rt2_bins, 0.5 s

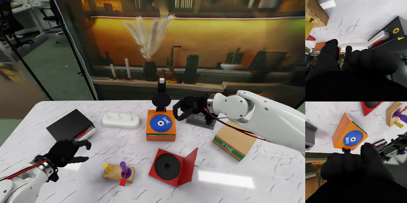R 467 -127 204, -38 80 -47, -91 -23 34, 0, tips 15 -142 183, 12 -160 185, 10 -130 121, 20 -128 110, 29 -125 98. L 352 264 118, 8 -52 -85, 99 17 0, 31, tips -44 135 183, -41 186 184, -16 137 116, -2 136 108, 9 134 100. Camera 74 -30 702, 71 1 -71, -1 -100 -2

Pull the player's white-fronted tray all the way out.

0 128 128 128 128 128 128 255 128 128 128 128 128 128 128 128 128 128 128 128 128 128 128 152 171 119 156 133 147 168 128 128 128 128 128 128 128 128 128 128 128 128 128 128 128
